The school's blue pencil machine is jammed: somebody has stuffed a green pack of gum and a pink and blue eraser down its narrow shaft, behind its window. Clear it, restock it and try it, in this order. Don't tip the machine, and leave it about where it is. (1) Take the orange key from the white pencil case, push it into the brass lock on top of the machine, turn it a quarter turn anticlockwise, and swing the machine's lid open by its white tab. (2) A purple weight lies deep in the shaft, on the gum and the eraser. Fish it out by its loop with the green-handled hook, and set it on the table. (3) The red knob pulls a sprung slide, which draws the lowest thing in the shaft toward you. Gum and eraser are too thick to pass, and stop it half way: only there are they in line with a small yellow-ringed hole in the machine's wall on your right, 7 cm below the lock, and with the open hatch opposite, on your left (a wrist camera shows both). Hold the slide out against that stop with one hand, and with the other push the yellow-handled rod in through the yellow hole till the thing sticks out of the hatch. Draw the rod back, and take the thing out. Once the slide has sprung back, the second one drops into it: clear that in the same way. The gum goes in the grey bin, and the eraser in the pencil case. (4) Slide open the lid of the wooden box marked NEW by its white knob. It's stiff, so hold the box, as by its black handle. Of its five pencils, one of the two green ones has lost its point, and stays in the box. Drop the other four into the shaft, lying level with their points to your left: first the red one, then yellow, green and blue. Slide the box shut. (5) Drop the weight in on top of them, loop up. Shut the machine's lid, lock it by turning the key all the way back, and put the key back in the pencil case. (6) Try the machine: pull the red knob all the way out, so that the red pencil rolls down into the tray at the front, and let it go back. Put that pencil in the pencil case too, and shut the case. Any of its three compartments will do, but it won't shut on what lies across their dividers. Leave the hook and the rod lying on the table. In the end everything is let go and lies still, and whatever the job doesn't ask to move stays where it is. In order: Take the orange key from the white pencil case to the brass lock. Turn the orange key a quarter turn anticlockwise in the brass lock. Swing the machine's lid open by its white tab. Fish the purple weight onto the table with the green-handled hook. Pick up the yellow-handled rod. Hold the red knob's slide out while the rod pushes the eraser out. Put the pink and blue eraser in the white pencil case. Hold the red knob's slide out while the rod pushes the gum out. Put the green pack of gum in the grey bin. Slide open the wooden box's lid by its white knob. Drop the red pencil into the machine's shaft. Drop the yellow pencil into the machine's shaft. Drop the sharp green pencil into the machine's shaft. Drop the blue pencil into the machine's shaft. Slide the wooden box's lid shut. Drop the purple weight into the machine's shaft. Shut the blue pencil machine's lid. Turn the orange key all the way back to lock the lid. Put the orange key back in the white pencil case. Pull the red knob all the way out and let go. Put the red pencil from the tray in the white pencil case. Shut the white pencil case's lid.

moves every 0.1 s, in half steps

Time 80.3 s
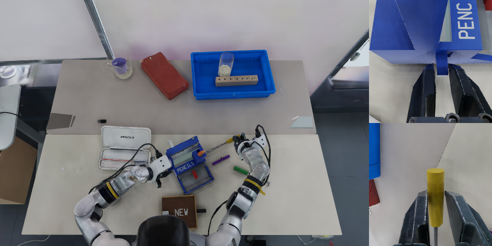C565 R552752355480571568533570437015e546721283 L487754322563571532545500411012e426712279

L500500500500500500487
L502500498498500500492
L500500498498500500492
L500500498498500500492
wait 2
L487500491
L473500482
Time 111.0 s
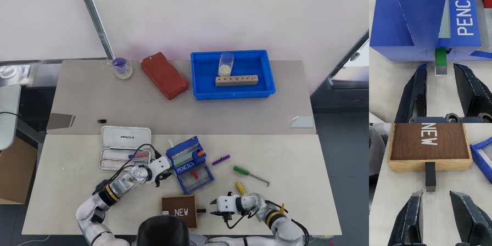C565 R524751284422562496494499600026e570691257 L487753321564571531545499411026e426716277

R501502492
R500502494
hold
hold
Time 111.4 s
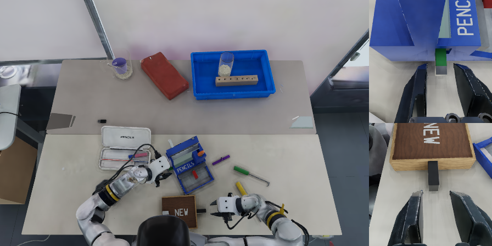C565 R524751284422562495494500600026e570691257 L487753321564571531545499411026e426716277

hold
L500500500500498500475
L500500500500498500475
L502500500498500500487
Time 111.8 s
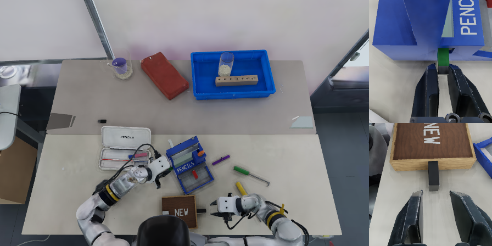C565 R524751284422562495494500600026e570691257 L486754322563571533546500411010e426716277

L502500498498500498492
L502500498498500498492
L502500498500500498492
hold
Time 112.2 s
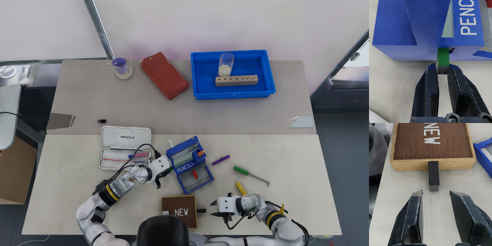C565 R524751284422562495494500600026e570691257 L487754322563571532546500411010e426716276

hold
L487500491
L471500482
L452498470
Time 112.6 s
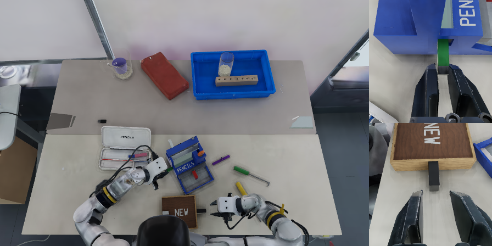C565 R524751283422562495494500600026e570691257 L483754320563570533546500411010e424715274

L442498466
L439496463
L435496463
L430486467495502510491
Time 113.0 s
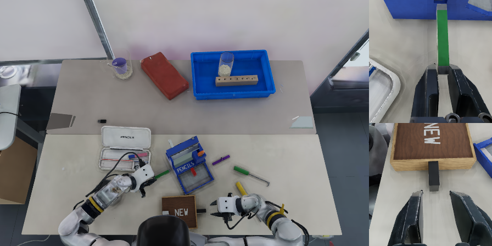C565 R524751283422562495494500600026e570691257 L471754313562572531546499411010e416711265

L432474475495504516491
L433476479493504519491
L429480479490502521491
L427478478490502521491
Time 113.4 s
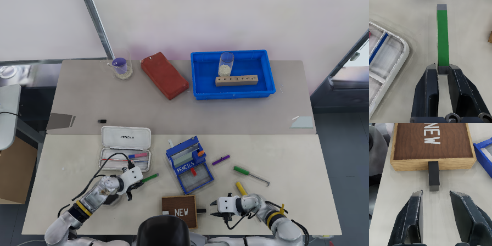C565 R524751283422562495494500600026e570691257 L460750309555579526543500410010e411702260

L425476478490502523491
L421476480490502523491
L417476480490502525491
L417478482490502525491
